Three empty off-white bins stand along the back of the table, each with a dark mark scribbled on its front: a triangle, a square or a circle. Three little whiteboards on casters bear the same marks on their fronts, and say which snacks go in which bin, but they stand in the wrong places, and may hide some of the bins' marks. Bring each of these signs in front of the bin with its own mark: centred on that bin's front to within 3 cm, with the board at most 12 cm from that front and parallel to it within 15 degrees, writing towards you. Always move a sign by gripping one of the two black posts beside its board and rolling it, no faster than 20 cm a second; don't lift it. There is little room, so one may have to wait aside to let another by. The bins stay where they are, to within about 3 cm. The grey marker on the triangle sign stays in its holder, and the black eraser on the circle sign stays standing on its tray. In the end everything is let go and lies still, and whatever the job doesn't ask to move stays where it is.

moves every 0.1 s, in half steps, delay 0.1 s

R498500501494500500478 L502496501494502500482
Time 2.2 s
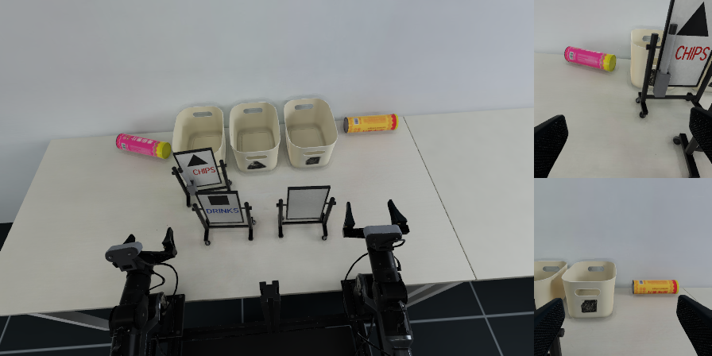C556 R562673345498496600600495502104 L411688332492527596599487511105

R497498503487498498478 L504492501485504500482
R489500503467494495469 L512482507469508501473
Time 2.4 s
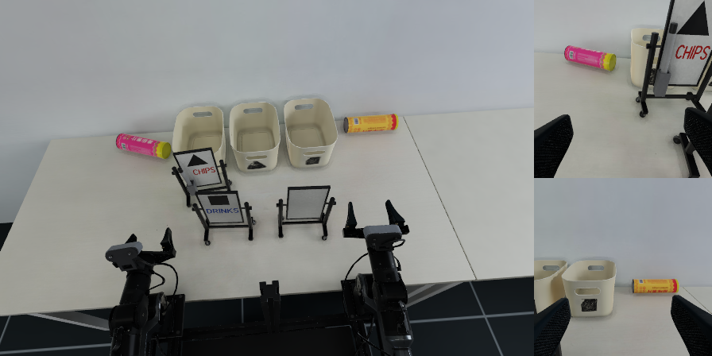C556 R562673345498497600600495502089 L411689332493529595599487512092

R483500505454492493478 L518470511455514503481
R474514504443488490468 L527470515447522505473
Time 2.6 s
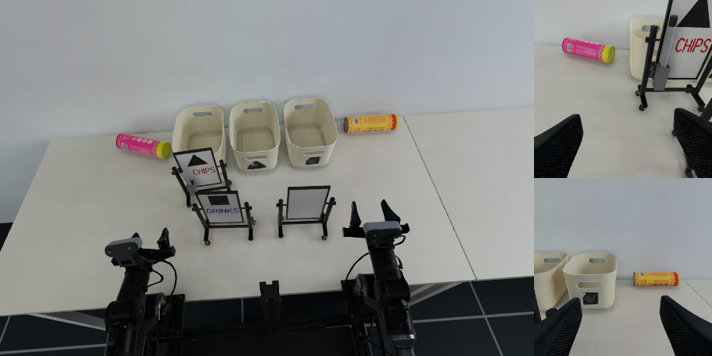C556 R561673345496506600600495504068 L412687333494538592599489511074

R469528501438484489477 L534474517444528508481
R461544497438478487472 L539490518447538512473
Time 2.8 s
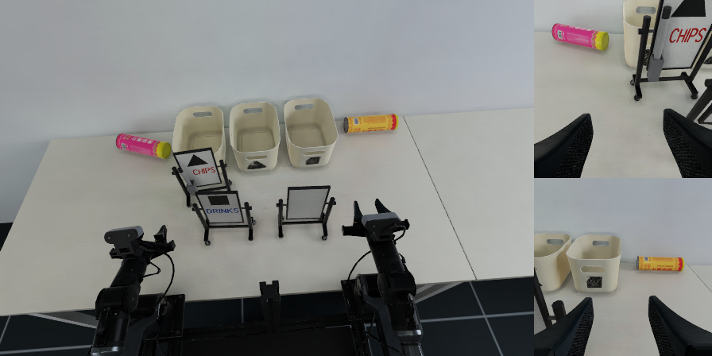C556 R559674346494522597599493508046 L414685334499551586599491507056

R458552494438474487481 L543498518451544511481
R458560492442468486491 L552512520461556510484
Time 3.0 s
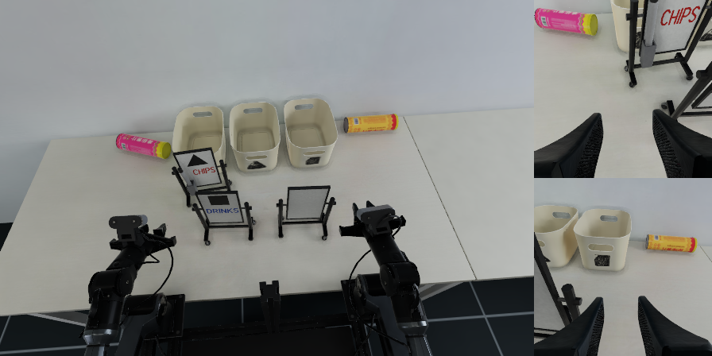C556 R556678345489540591598492516027 L417684335504564576600496499038

R458566492443464486500 L557520523471562507491
R457566496451456490500 L557530523481566508500
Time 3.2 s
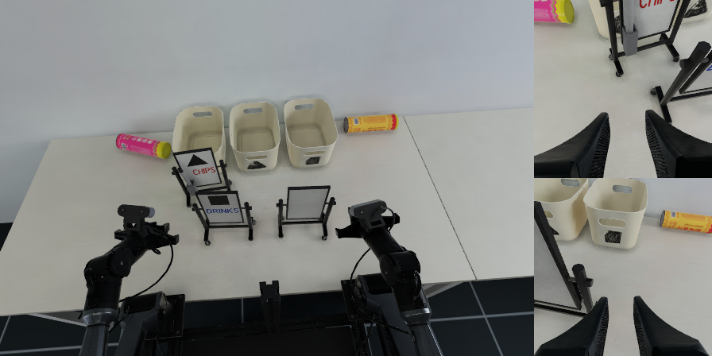C556 R553683344484555582596491525022 L421685336513573567599497484029

R456564501454448493500 L556534525489568505500
R459548504468450499500 L556536527499568502500
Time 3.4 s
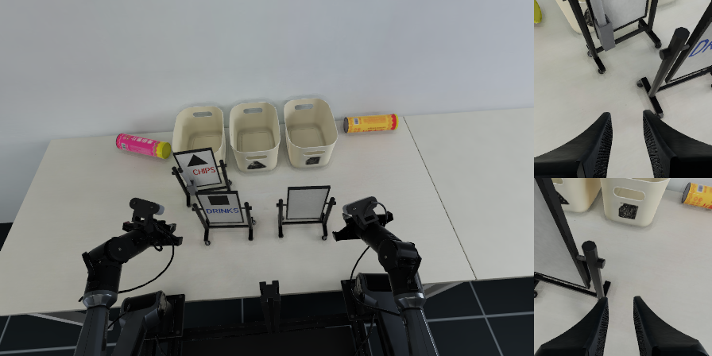C556 R550689344478568570593493536022 L425689338523577559594498466026

R466532506480458502500 L556536527502568501500
R480514504490476503500 L546530522506556498500
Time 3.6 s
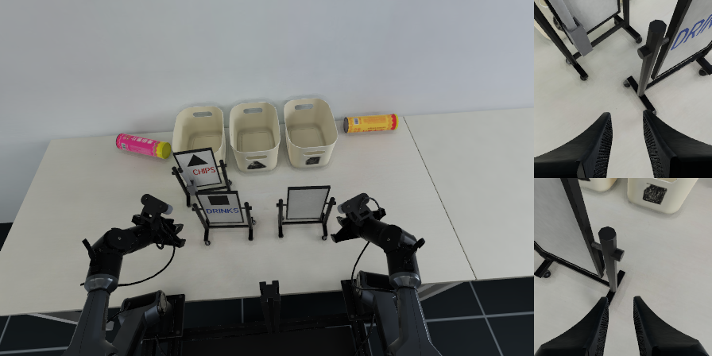C556 R547694344469575559587496550022 L429692340532578553586499449026

R489504503496488501500 L538526516505544496500
R495498504 L525514507503526495500
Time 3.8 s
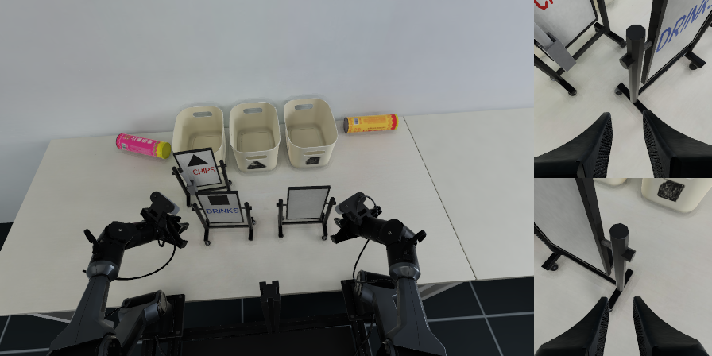C556 R546695344465576555583498555022 L432694342539578549577501436026

R497496503 L517508501500512494500
R497496503 L512504498496504495500
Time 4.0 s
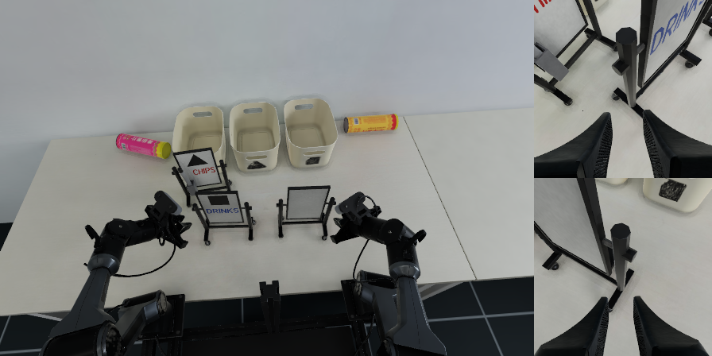C556 R546695344465576555583498555022 L433696342543577547573502431026

R497496503 L510504497496502495500
L508502498496502495500
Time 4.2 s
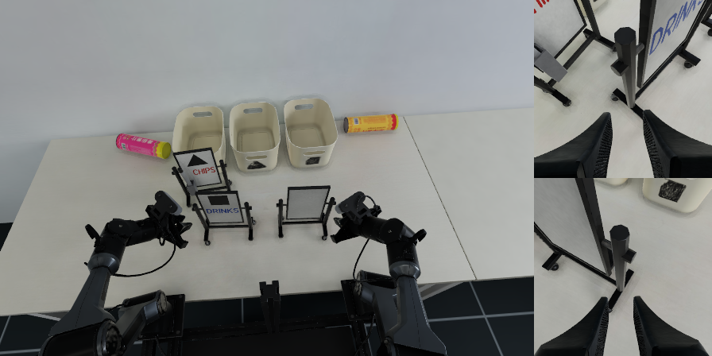C556 R546695344465576555583498555022 L433696343543577547572502431026

L508502498
L508500498
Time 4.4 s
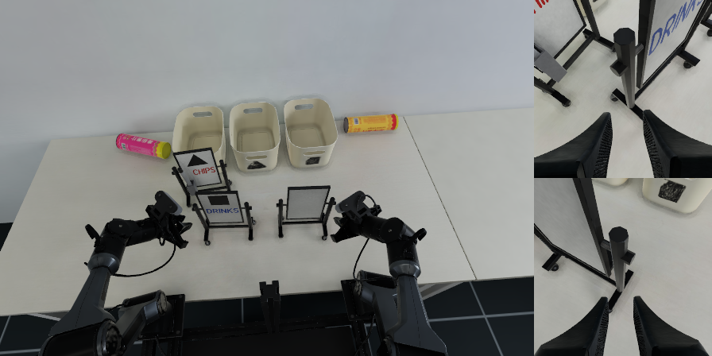C556 R546695344465576555583498555022 L434696342544577547572501431026

L504500499
hold
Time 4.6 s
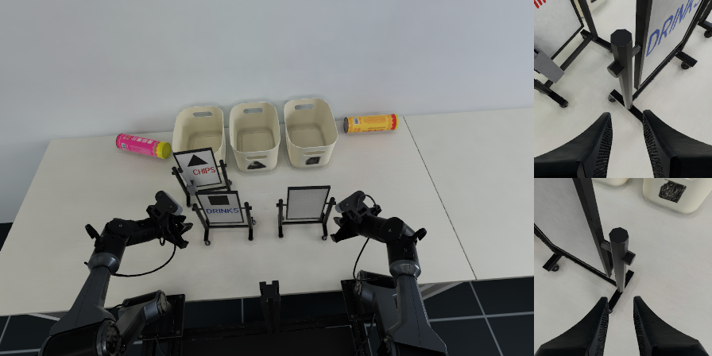C556 R546695344465576555583499556022 L434696342545577546572500430026

hold
hold
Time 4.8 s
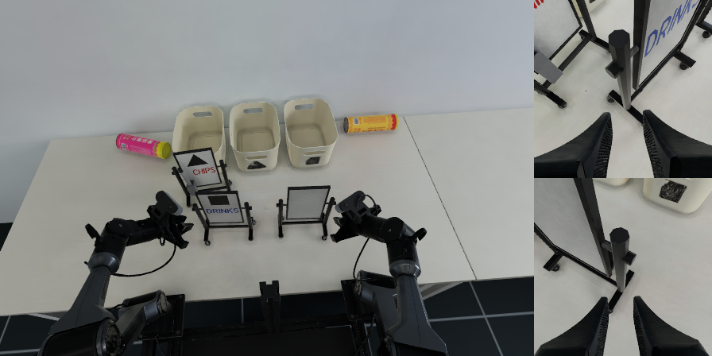C556 R545695344465576555583499556022 L434696342545576546572500430026

hold
R495506510 L507506510
R487512520 L516512518
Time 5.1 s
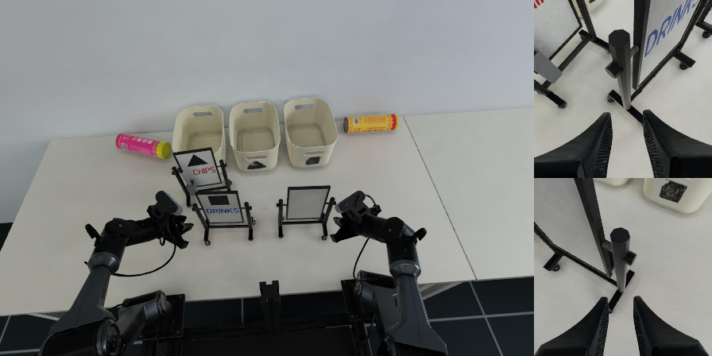C556 R545695344464576554583499556022 L435696342545577546572499430026

R484516532 L523516529
R487518539 L523518535
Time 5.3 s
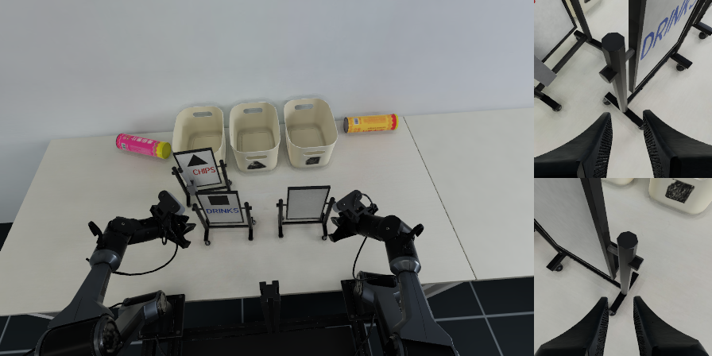C556 R543696345463576553582500558022 L437697343547577544570498429026

R488518537504506499500 L520518534
R489518534 L518516532
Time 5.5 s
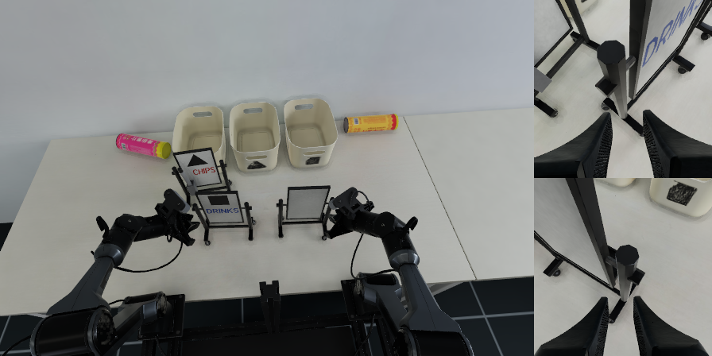C556 R542697348463576553582500558022 L439699345547577543570497429026

R493516527 L514512527
R496514520 L511508524
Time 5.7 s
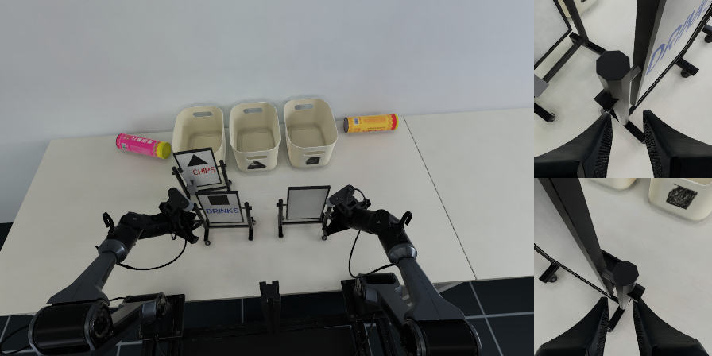C556 R540698351463576554582499557022 L440701347547577543571497429026

R499510511500504500491 L505502517505498503487
R502508506500502500491 L502498512505498503487
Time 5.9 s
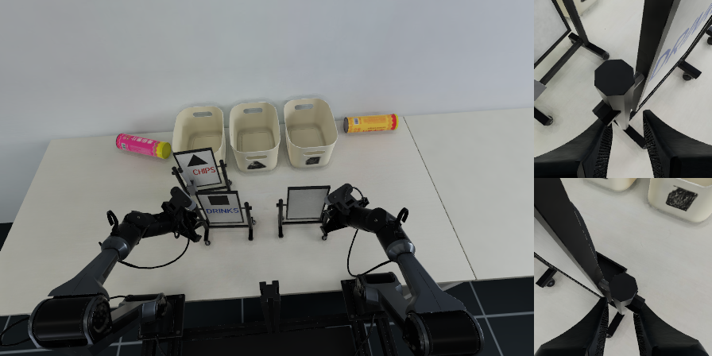C556 R540699352463576554582499557020 L441702348547577543571496430023

R505504503502502499495 L498496509505500503493
R505504503 L500496506
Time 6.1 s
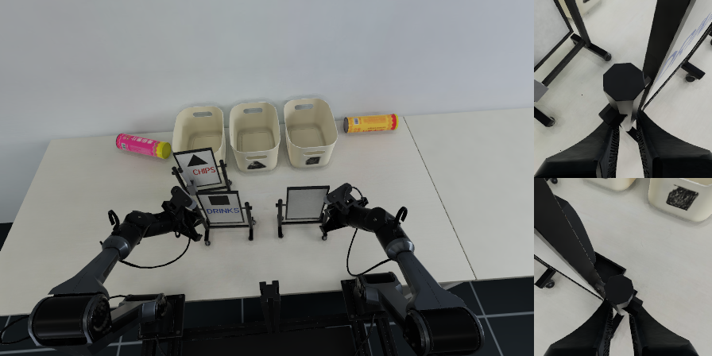C556 R539699353463576554582500557014 L441702349546577544572497430014

R506504500 L500498506
R506504500 L500498506
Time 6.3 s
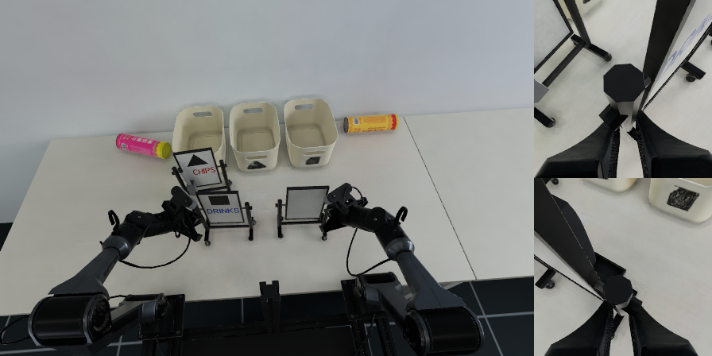C556 R539699353463576554582500557014 L441702349546577544571498430013

R504504501501502498486 L499498504502500501486
R504504501499502498486 L499498504501500502486
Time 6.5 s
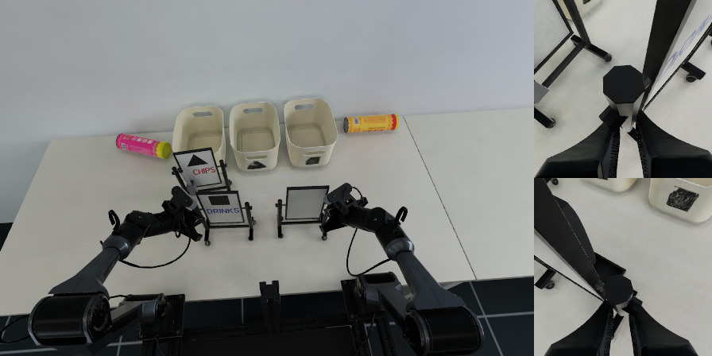C556 R539699353463576554582499557014 L442702349546577545571498430013

R504504499500502500487 L499498502500500500487
R504502499 L499498502500500500487
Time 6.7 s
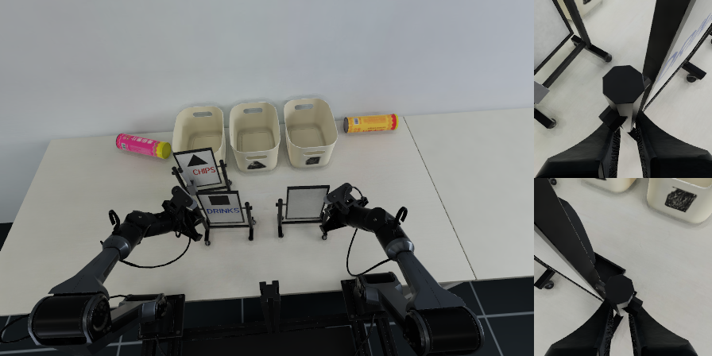C556 R539699353464575555583499556013 L442702349546577545571498430013

R501502498 L499498502500500500487
R501504498
R501504498
R501504498
R501504496
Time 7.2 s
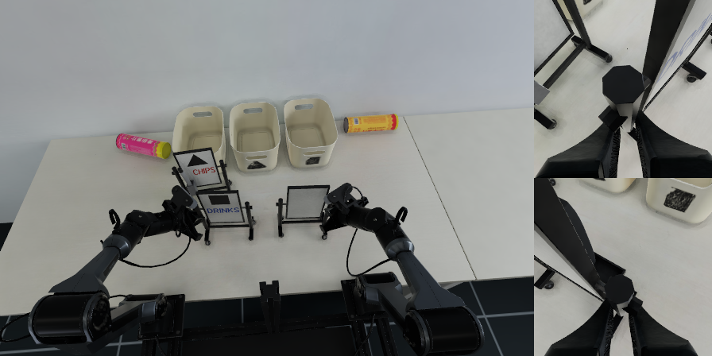C556 R540699353464575555583499556013 L442702350546577545571498430013

R499504496
R499504496
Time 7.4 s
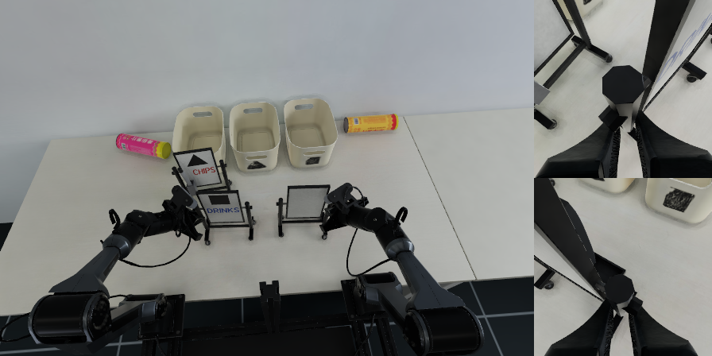C556 R540699354464575555583499556013 L442702350546577545571498430013

R499504496
R499504496
R499504496
R499502496
R503506497 L506502500
R510510499 L511506503
R524508503498500499490 L527504507500496500490
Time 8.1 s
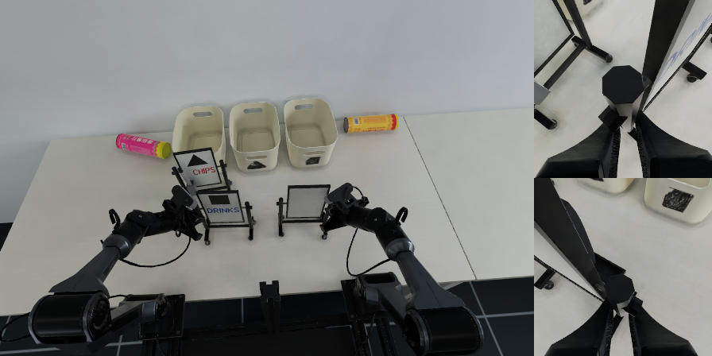C556 R540699354464575556583499555013 L442702350546577545571499430013

R535508504 L542504508
R548508508496500499490 L558504514500494500490
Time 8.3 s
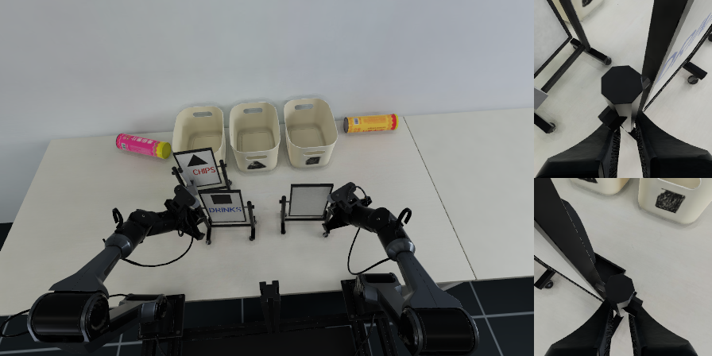C556 R543699355466574558585498553013 L444702350545577545571499430013

R558508514496498499490 L568504517500492500490
R563508515496498499490 L573504520499492498490
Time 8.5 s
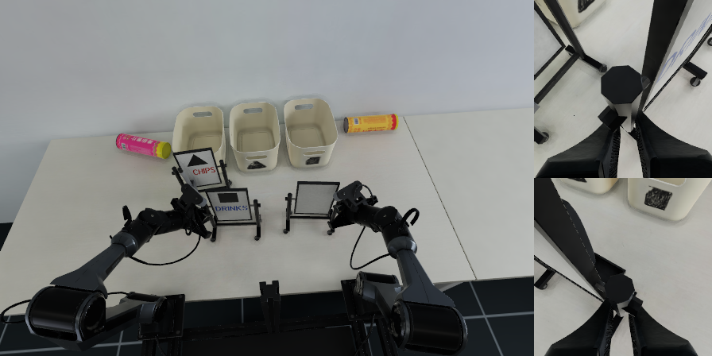C556 R548699356467574558586498551013 L449702352545577546572499430013

R567506515498498499490 L574504524500492500490
R568506517 L573504528500494500490
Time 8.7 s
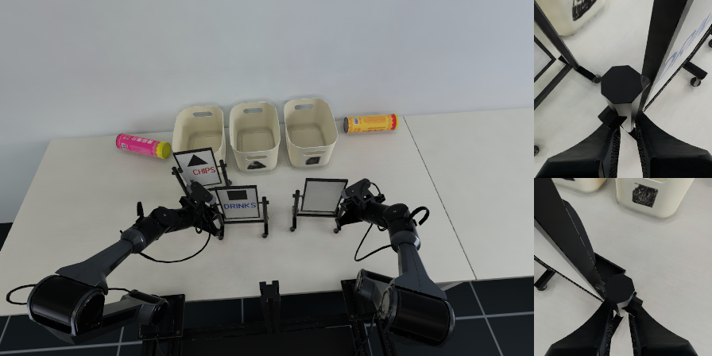C556 R554699358468574559587498550013 L456702354544577546573499431013

R570506517498498499490 L572504531500494500490
R570508519 L570504533
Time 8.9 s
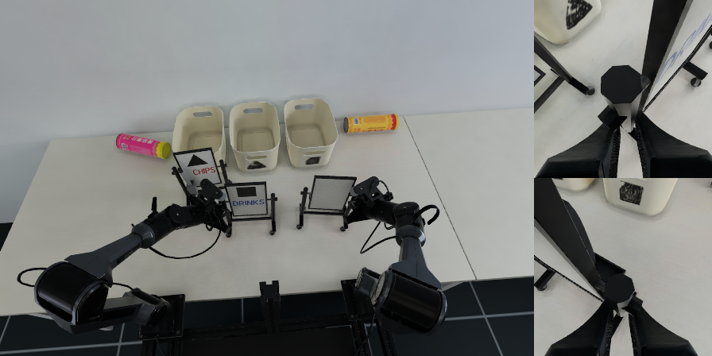C556 R560699360469575559588498548013 L462702356544577547574499432013

R570506519498500499490 L570504538
R572506518 L568504540
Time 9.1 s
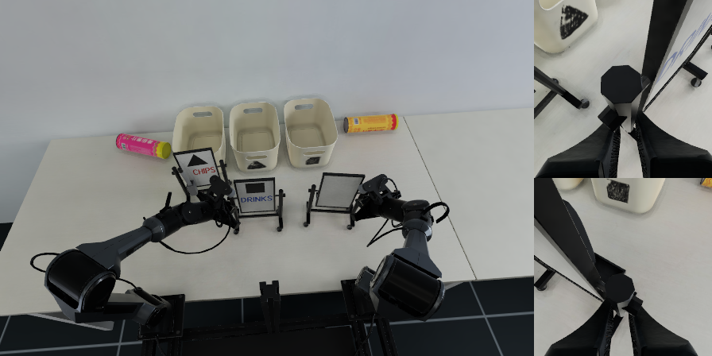C556 R564699361469575559588499548013 L467702358544577547574499433013

R573506520498500499490 L569504542500500500490
R575506519498500499490 L569504542
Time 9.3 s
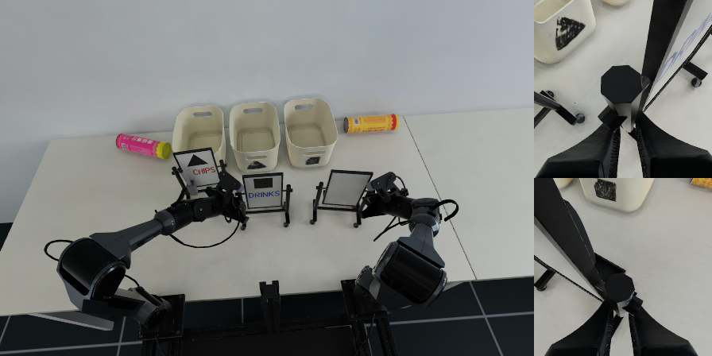C556 R572699363470575559589499546013 L474702363543577548575499434013

R575506521498502499490 L566504541
R577506519 L566504541
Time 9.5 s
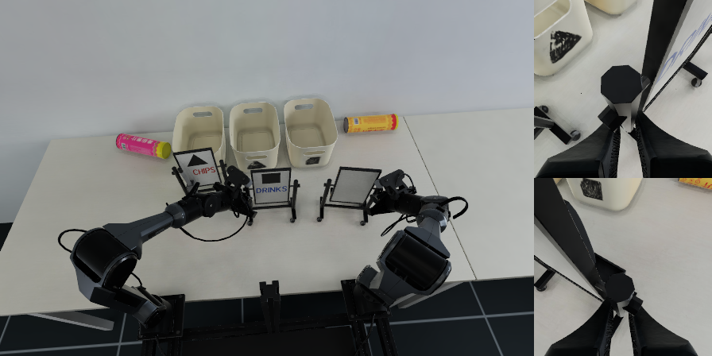C556 R578699365471575560590499544013 L480702367543577548575499434013

R575506519498500499490 L566504541
R574508517496500499490 L568504540
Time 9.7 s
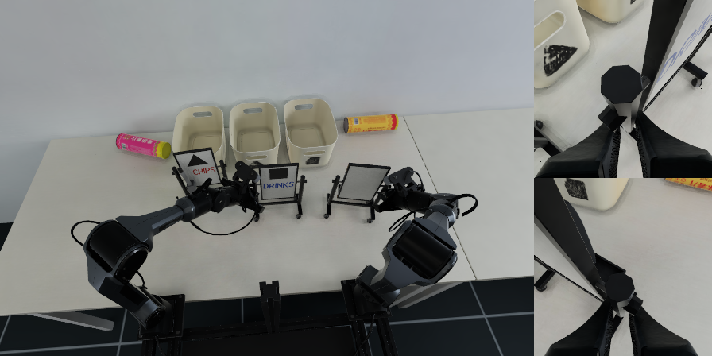C556 R585699368472575561590499543013 L485702371543577548575499434013

R572510516496500499490 L568506540
R572510518496500501490 L568506538
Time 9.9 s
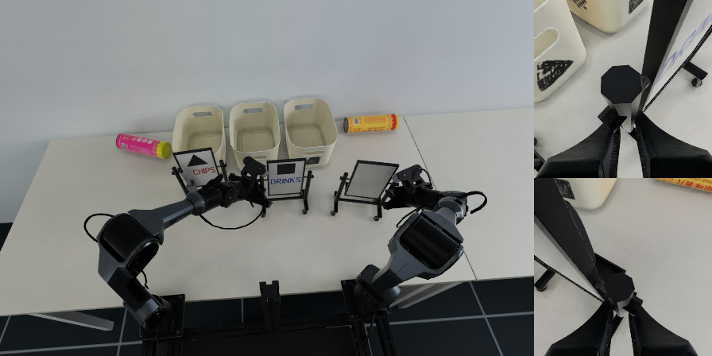C556 R591699370473575561591499541013 L491702375543577548575499434013

R574510517496502501490 L568506538
R567510515 L568506538
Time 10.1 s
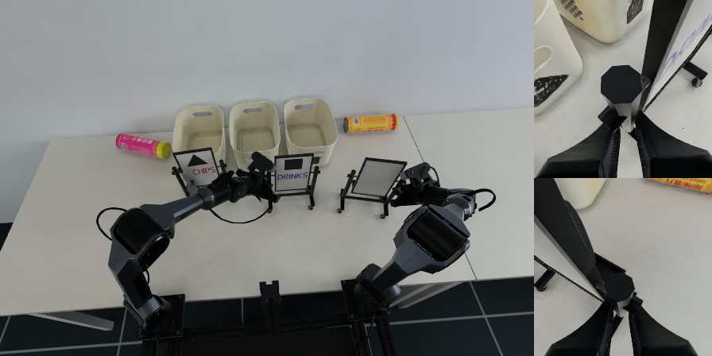C556 R597699371474574561592499540013 L496702379543577548575499434013

R560510513496500501490 L568506538500500500490
R542510508 L567506536
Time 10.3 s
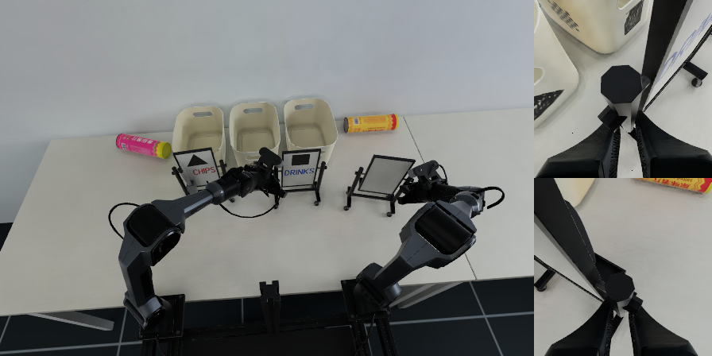C556 R603699373475574562592499539013 L502702384543577548575499434013

R528512504496498501490 L568506538
R515512500 L562506534
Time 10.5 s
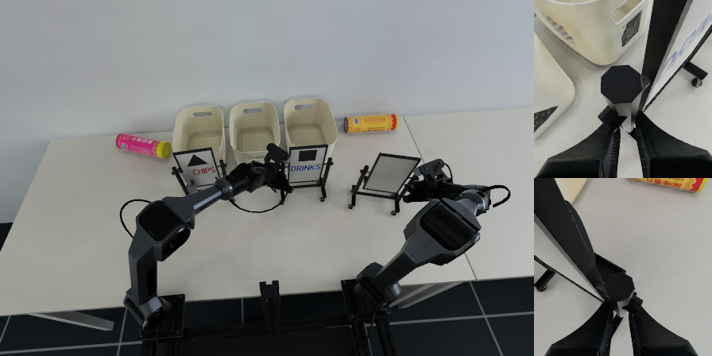C556 R607699374475574562592499538013 L508702387543576548575499434013

R506512498 L557506529
R503512497 L541508517
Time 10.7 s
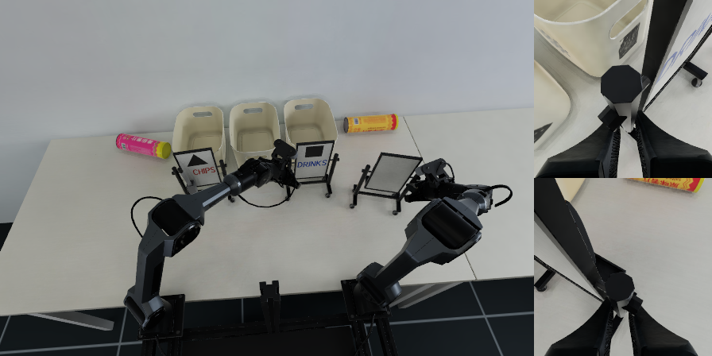C556 R608699374476574562593499538013 L513702391543576549575499434013

R503512497 L528508510
R503512497 L515508502
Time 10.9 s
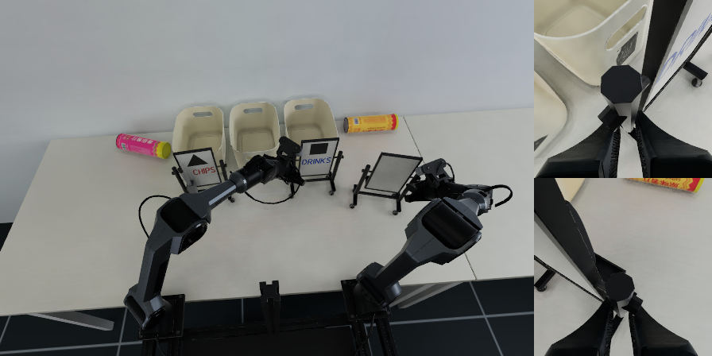C556 R608699374475574562593499538013 L516702393543576548575499434013

R501512498 L510508497
R501512498 L505508494
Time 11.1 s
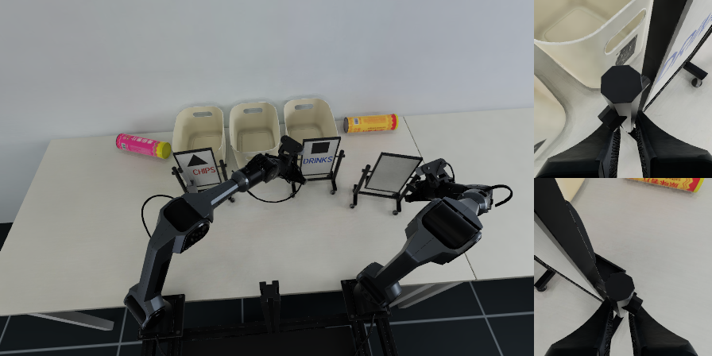C556 R608699374475574562593499538013 L517702394543576548576499434013

R501512498 L504508493
R501512498 L504508493
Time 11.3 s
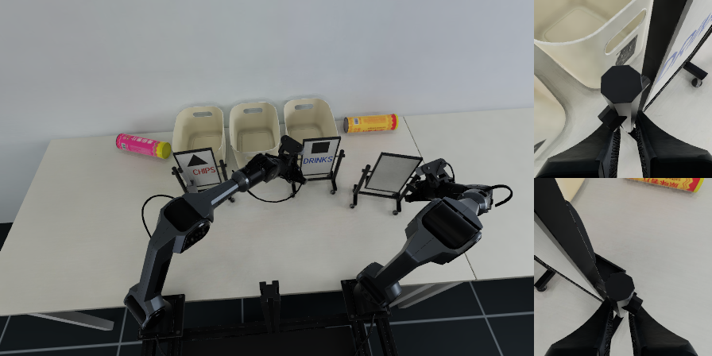C556 R608699374475574562593499538013 L517702394543577548576499435013

R501512498 L504508493
R501512498 L505508494
R501512498 L503508495
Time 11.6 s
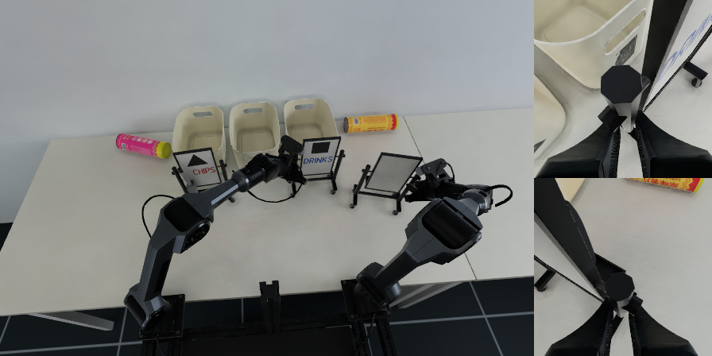C556 R608699374475574562593499538013 L517702394543577548576499435013

R501512498 L503508495
R501512498 L501508498
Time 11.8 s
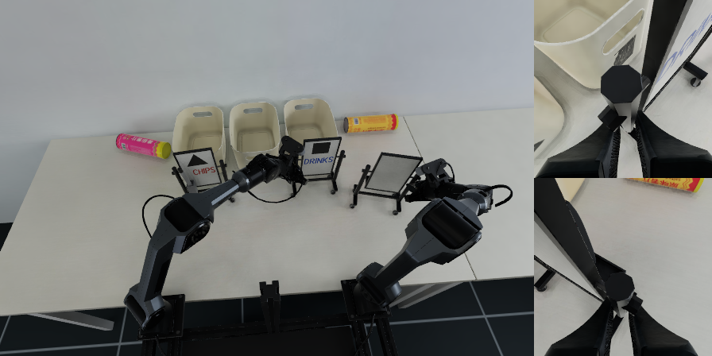C556 R608699374475574562593499538013 L517702394543576548575499434013

R503512497 L499506498
R501512498 L499506498
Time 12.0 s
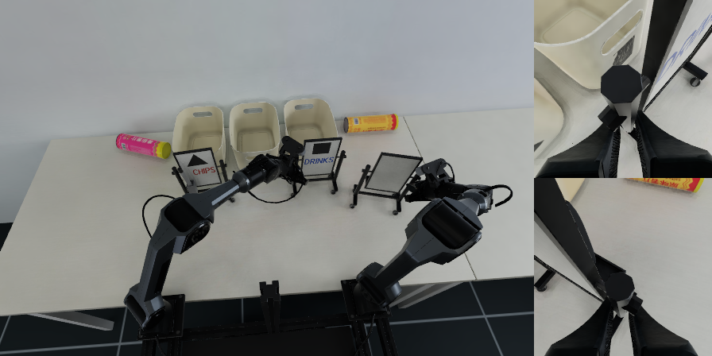C556 R608699374475574562593499538013 L518702393543576548575500434013

R501512498 L498506499
R501512498 L498506499
R501512498 L498506499
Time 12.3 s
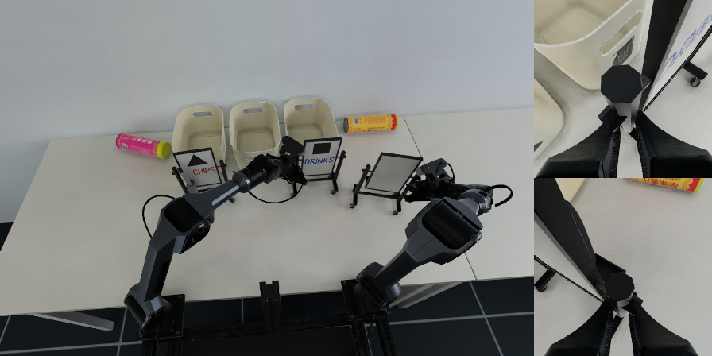C556 R608699374475574562593499538013 L518702393543576548575500434013

R501512498 L498506499
R501512498 L498506499
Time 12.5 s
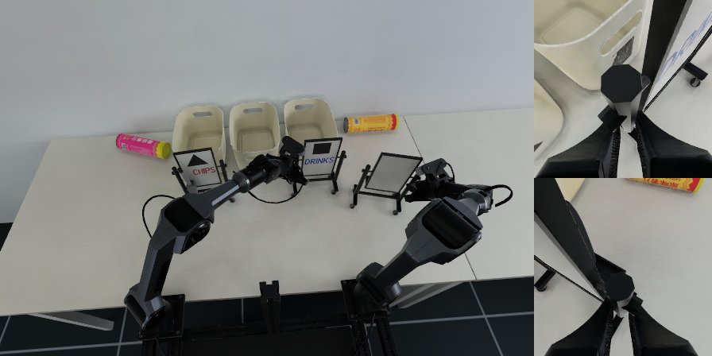C556 R608699374475574562593499538013 L518702393543576549575499434013

R501512498 L498506499
R501512498 L498504499
R501512498 L498504499
R501512498 L498504499
R501512498 L498504499
R501512498 L498504499
R501512498 L498504499
R501512498496498499514 L498504499500498500514
R501512498496498499508 L498504499500498500513
R501512498496498501505 L498502501501500502510
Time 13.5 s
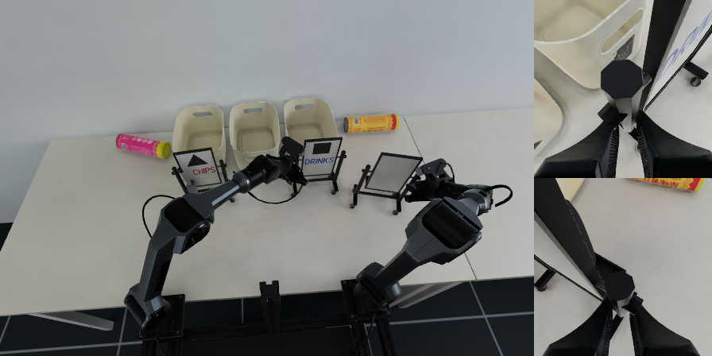C556 R608701374475575561592499538019 L517704393542577548576499435019

L506480507
R504490505 L509468508507502496500
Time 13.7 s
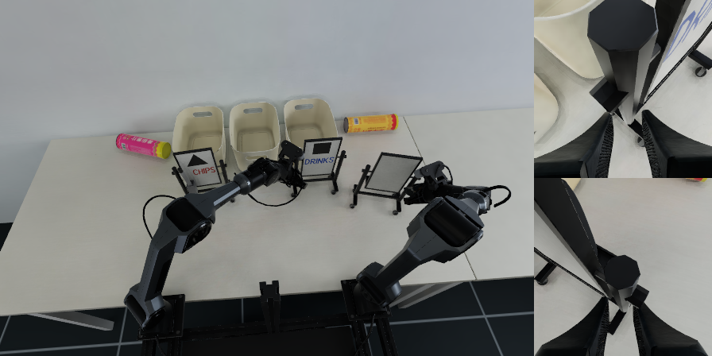C556 R607703373474576559592501539022 L516707392541579546576499435024

R504488505 L506470507505502496500
R503490503 L506476505
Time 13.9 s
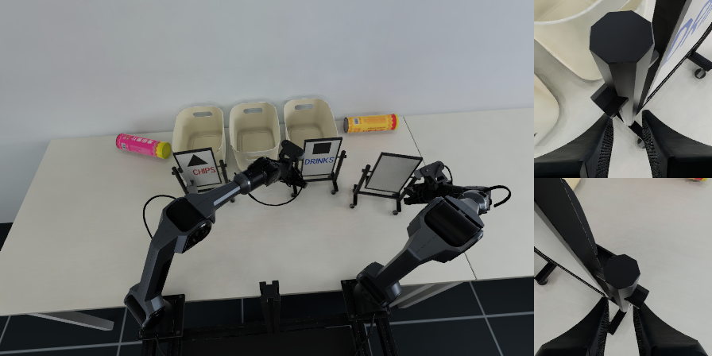C556 R608703373474576559592501539022 L517706393541578547576499435024

R507486494 L497474497
R509480483 L488476487
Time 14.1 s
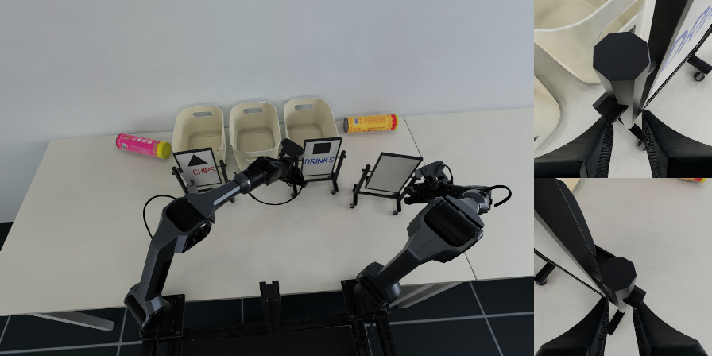C556 R608702373474576560592501539022 L517705393541578547576499435024

R518468455498508499500 L463472467498498501500
R525458432495516497500 L440474453
